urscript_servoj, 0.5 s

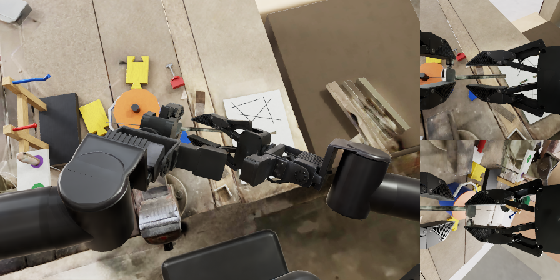R joints -19 -59 44 -141 -20 29 1, 419 -10 160, 63 71 -32, 75 -43 50, 35. L joints -115 41 -105 -138 31 60 -34, 436 30 188, 43 -26 -87, -75 44 -50, 38. Camera 206 16 890, 24 -6 -97, -26 -97 0
servoj([-0.3344, -1.0346, 0.7631, -2.4613, -0.3435, 0.5129, 0.0220]) # right
rq_move(169) # right
servoj([-1.9990, 0.7151, -1.8371, -2.4062, 0.5442, 1.0549, -0.5942]) # left
rq_move(161) # left

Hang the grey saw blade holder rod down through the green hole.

servoj([-0.2458, -1.2027, 0.6825, -2.5391, -0.4330, 0.4421, -0.0245]) # right
rq_move(81) # right
servoj([-2.2134, 0.7950, -1.9916, -2.5016, 0.4143, 0.9931, -0.7702]) # left
rq_move(255) # left
